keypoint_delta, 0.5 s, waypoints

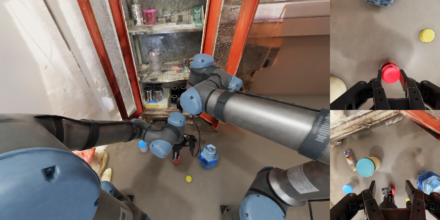R 95 469 500, -12 99 11, 92 15 -37, 59. L 29 681 381, 1 100 0, -15 0 -99, 36. Camera 744, -4 65 76, 100 6 0

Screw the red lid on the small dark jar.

R499499501498501500506501497 L500503501505499534494499463
